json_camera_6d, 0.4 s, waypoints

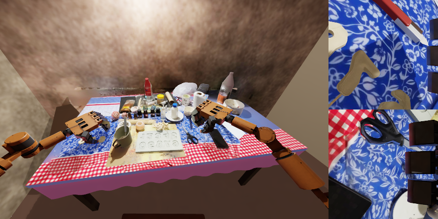R 235 119 706, 2 89 46, -20 45 -87, 42, tips -133 -54 130, -144 -102 127, -120 -130 127, -97 -155 115. L -462 187 775, -21 79 57, -19 -61 77, 77, tips -131 53 134, -169 138 127, -145 168 126, -119 193 114. Base. Camera 637, 1 -82 -57
{"right": {"position": [0.235, 0.119, 0.706], "rotation": [0.979, 0.076, -0.191, -0.204, 0.454, -0.867], "gripper": 0.042, "thumb": [-0.133, -0.054, 0.130], "index": [-0.144, -0.102, 0.127], "middle": [-0.120, -0.130, 0.127], "ring": [-0.097, -0.155, 0.115]}, "left": {"position": [-0.462, 0.187, 0.775], "rotation": [-0.960, -0.051, -0.274, -0.188, -0.607, 0.772], "gripper": 0.077, "thumb": [-0.131, 0.053, 0.134], "index": [-0.169, 0.138, 0.127], "middle": [-0.145, 0.168, 0.126], "ring": [-0.119, 0.193, 0.114]}, "base": [0.000, 0.000, 0.000]}

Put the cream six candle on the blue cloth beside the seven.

{"right": {"position": [0.235, 0.119, 0.706], "rotation": [0.978, 0.076, -0.192, -0.206, 0.454, -0.867], "gripper": 0.041, "thumb": [-0.133, -0.054, 0.130], "index": [-0.144, -0.103, 0.127], "middle": [-0.120, -0.130, 0.127], "ring": [-0.096, -0.154, 0.114]}, "left": {"position": [-0.462, 0.170, 0.762], "rotation": [-0.961, -0.052, -0.273, -0.188, -0.601, 0.777], "gripper": 0.090, "thumb": [-0.131, 0.049, 0.137], "index": [-0.182, 0.150, 0.124], "middle": [-0.158, 0.179, 0.122], "ring": [-0.132, 0.205, 0.110]}, "base": [0.000, 0.000, 0.000]}
